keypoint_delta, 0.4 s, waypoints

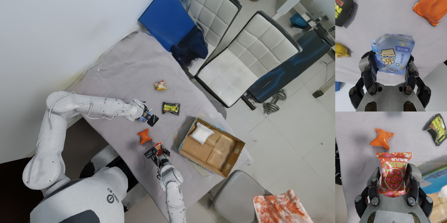R -63 1024 -156, -32 80 50, 78 -7 62, 68. L -181 1055 78, 0 100 0, -63 0 -78, 75. Camera 1146, -1 100 8, 100 1 0

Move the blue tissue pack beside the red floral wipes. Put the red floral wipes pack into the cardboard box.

R564463490571496561521496487 L531500447522500534478500465
